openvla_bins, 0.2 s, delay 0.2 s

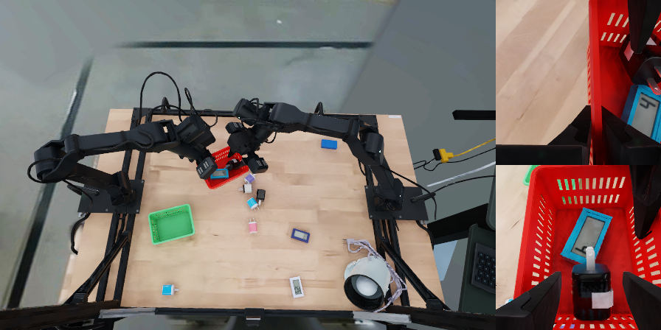R -45 -13 950, -58 60 55, -48 -80 36, 42. L -119 -21 973, 54 25 80, 47 70 -53, 3. Camera 1046, 3 -39 -92

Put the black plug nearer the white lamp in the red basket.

142 114 114 128 128 128 139 128 128 128 128 128 128 0
